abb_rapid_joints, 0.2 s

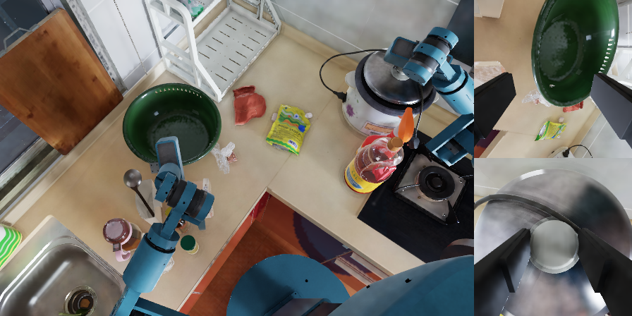R joints 136 -62 62 105 16 -130 -101, 445 -617 263, 23 -42 -88, -88 -48 0, 42. L joints -124 -99 148 -94 -3 93 -128, 592 83 217, 51 -20 -84, 76 -34 55, 71. Camera 207 139 1074, 32 -22 -92, -56 -83 0
T_ROB_R: MoveAbsJ [136.2,-62.3,61.8,104.9,15.8,-129.5,-100.6], vmax, fine, tool0;
T_ROB_R: g_MoveTo 41.8;
T_ROB_L: MoveAbsJ [-123.7,-98.8,147.6,-94.0,-3.4,92.7,-127.7], vmax, fine, tool0;
T_ROB_L: g_MoveTo 71.2;

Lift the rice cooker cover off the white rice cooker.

T_ROB_R: MoveAbsJ [136.7,-62.6,58.7,106.0,16.3,-127.2,-101.9], vmax, fine, tool0;
T_ROB_R: g_MoveTo 0.0;
T_ROB_L: g_MoveTo 72.0;
